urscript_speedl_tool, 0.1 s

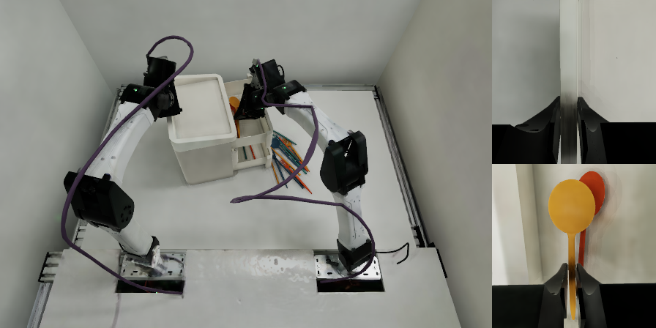R -23 754 623, -59 69 41, 80 57 19, 6. L -239 688 591, -18 70 69, 97 0 24, 15. Camera 950, 0 87 50, 100 0 0

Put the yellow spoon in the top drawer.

speedl(in_tool([-0.010, 0.010, 0.011, 0.00, 0.00, 0.00]), a=5) # right
rq_move(255) # right
speedl(in_tool([-0.001, 0.004, -0.001, 0.00, 0.00, 0.00]), a=5) # left
rq_move(255) # left
